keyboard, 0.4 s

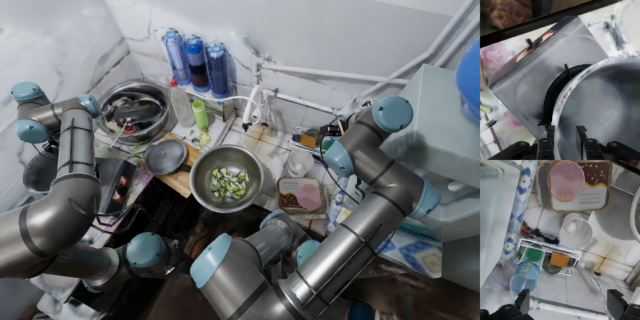R 327 651 467, 3 88 47, -100 0 7, 88. L -692 817 499, -13 99 -11, -71 -17 -69, 27. Camera 1077, -1 87 49, 100 1 0

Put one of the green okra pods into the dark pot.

-
